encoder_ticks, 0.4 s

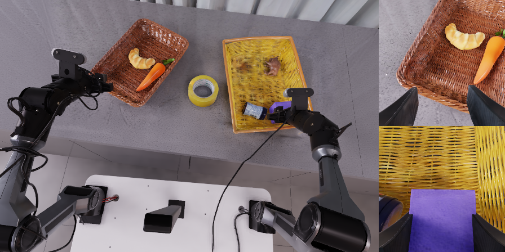R joints -14 83 -50 20 33 -37, 345 -339 59, 55 7 -83, 13 -99 1, 50. L joints -1 71 -65 -4 46 3, 343 270 191, 70 -5 -71, -8 -100 -1, 49. Camera 20 -30 771, 32 2 -95, 9 -100 1
1893,2996,1475,2277,2418,1627,50,2032,2857,1313,2000,2568,2079,49

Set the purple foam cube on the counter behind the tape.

1898,2958,1322,2216,2598,1703,45,2032,2857,1313,2000,2568,2079,49
